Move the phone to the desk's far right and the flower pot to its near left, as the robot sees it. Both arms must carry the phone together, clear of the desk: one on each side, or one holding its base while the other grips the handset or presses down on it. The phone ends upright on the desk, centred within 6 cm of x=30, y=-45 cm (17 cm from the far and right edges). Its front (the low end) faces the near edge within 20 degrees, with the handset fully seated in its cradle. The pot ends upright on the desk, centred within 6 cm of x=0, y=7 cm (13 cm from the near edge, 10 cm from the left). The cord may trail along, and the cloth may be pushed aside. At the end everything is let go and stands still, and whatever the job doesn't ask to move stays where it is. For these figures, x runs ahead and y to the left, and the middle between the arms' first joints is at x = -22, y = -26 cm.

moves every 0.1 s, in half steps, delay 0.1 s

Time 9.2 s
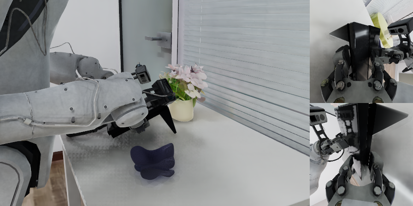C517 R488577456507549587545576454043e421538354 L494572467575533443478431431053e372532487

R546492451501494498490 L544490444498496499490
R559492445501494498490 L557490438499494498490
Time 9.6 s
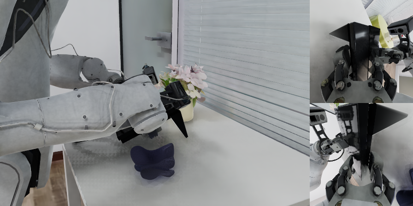C517 R499576444503549587547577456043e429541350 L504572456577533446481431430052e379535480

R601492443501492498490 L595490435499494498490
R604494448501494498490 L600492440498494499490
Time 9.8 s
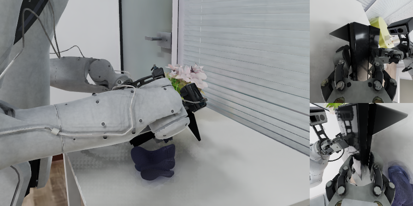C517 R509576438500549587548577457043e438543349 L513572450579533448483431430052e386538476

R610496456501494496490e612502469 L604492448499494498490
R611496458501492498490e620492463 L605492450499494498490
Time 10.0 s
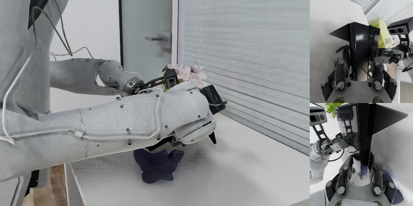C517 R519576433498548588549577459043e448543346 L524572446580533450485431429052e394539473

R612498463499492498490 L608494455498494499490
R613498465499494498490 L607496457498494499490
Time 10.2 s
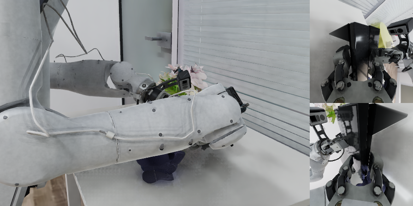C517 R530576429496548588550577460043e460542344 L534572442582533453487431429052e404539470

R608502468501494498490e612468490 L603500458499494498490
R603506471501494498490e612458490 L598504461499494498490
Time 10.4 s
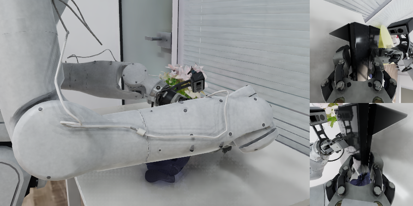C517 R541577425494548587552576462043e471539343 L544572438583533455488431429052e413538468

R585512476 L581508466
R570512482500496500490 L566510470500498500490
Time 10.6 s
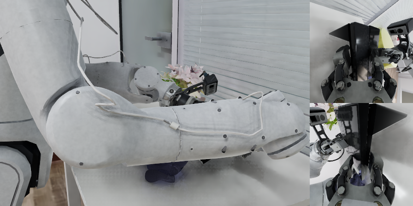C517 R549578422493548587553576462043e480536344 L553574436584532456490431429051e422536466

R552514488 L547512475
R540516491e551468503 L537512480e547480510
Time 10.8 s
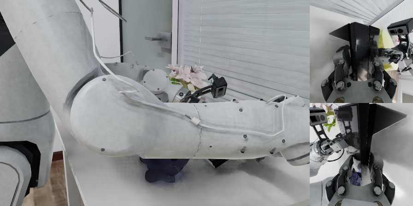C517 R555580421491548587553576463043e486533345 L558576434585533458491431428051e428534466

R526518495e539472495 L524514482500500500490e536484513
R518516497 L517514484
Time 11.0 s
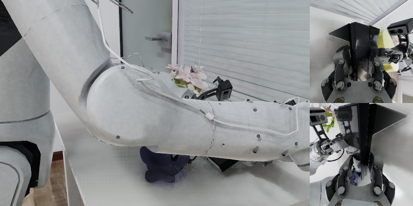C517 R557582420491548587553576463043e490530345 L561578433585533458492431428051e431532467

R511514499 L510512486
R506512502 L505510489
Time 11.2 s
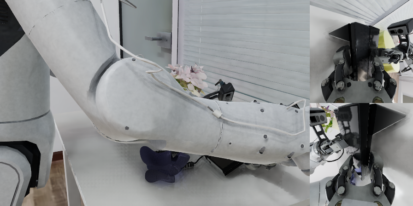C517 R558584419491548587553576463043e491529346 L562580433585533458492431428051e433531467

R503506505 L503504490
R500500500 L500500500500500500490
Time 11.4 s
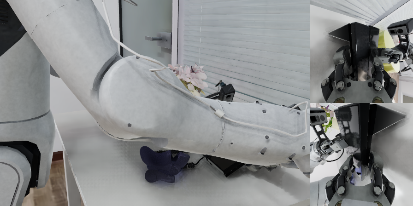C517 R559584420491548587553576464043e492529346 L562580433585532458491431428050e434531468

R500500500 L500500500
L498490499
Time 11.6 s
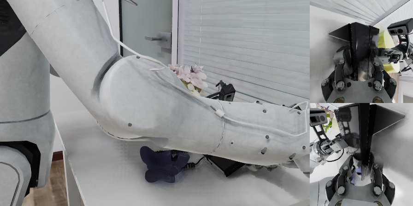C517 R559584420491548587553576463043e492529346 L562580433585533458492431428050e434531468

L498490499
L501492498
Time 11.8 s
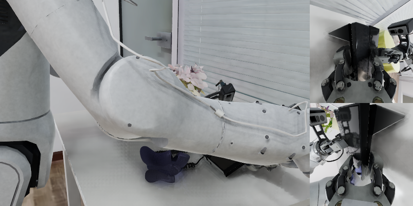C517 R558584420491548587553576464043e492529346 L561579434585534459493431428050e433531468

R502502499500500500514 L501494496499500496515
R502502499500500500509 L501494496499500496515
